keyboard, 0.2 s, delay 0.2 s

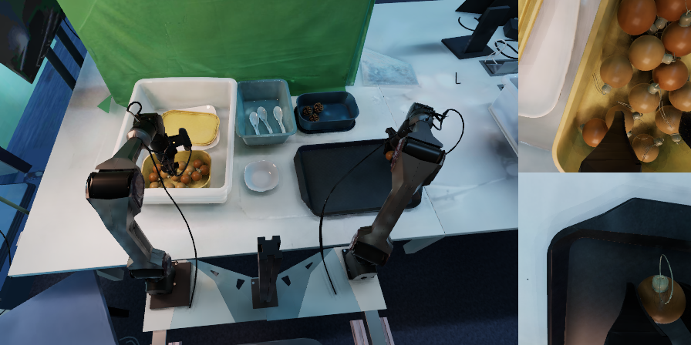R 485 849 571, 0 100 -2, 27 -2 -96, 36. L -306 806 500, 1 100 -2, 42 -2 -91, 51. Camera 893, 0 86 51, 100 1 0

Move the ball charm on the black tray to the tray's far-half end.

R> f4 s1 x9 L> f26 s1 l3
